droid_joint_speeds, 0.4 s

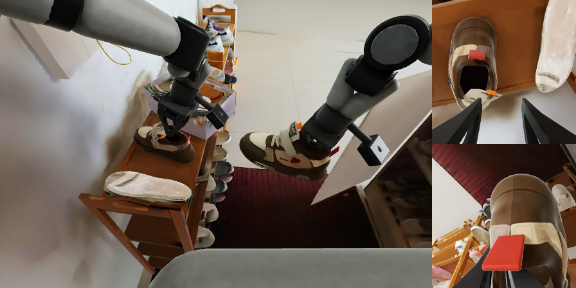R joints -80 61 -76 -121 -87 -64 -18, 404 -150 111, 23 5 -97, -69 71 -13, 12. L joints -105 33 -104 -96 12 31 -72, 459 175 120, -3 37 -93, -95 29 15, 39. Torso joints 360. Base. Camera 65 62 471, 69 2 -72, 0 -100 -2

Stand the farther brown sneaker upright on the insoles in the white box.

[0.00, 0.00, 0.00, 0.00, 0.00, 0.00, 0.00, 1.00, 0.23, -0.06, -0.02, 0.14, -0.08, -0.02, 0.14, 0.57, 0.000, 0.000, 0.000, 0.000]
